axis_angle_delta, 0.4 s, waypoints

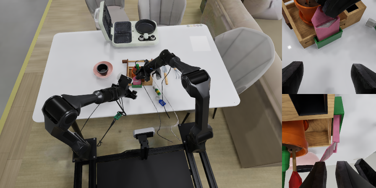R 389 -13 100, 0 72 -70, -99 7 7, 10. L 302 43 84, 55 -35 -76, -57 -82 -3, 62. Camera -188 3 885, 50 -3 -87, -7 -100 -1

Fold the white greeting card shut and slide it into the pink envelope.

right position: -0.3 -1.1 1.3; rotation: 0.42 0.90 0.09 0.9; gripper: 0.9
left position: 0.0 0.0 0.0; gripper: 6.2
